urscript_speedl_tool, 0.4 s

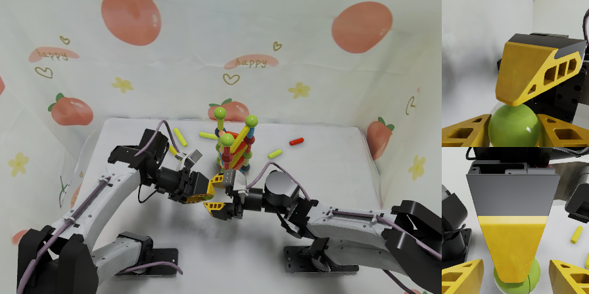R -36 653 258, -98 11 16, 17 2 99, 51. L -44 652 259, 88 44 -15, 44 -90 -5, 32. Camera 829, -1 85 52, 100 1 0

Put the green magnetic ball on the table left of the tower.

speedl(in_tool([-0.003, 0.044, -0.119, 0.00, -0.02, -0.05]), a=5) # right
rq_move(114) # right
speedl(in_tool([0.023, -0.044, -0.094, 0.25, 0.06, 0.03]), a=5) # left
rq_move(181) # left
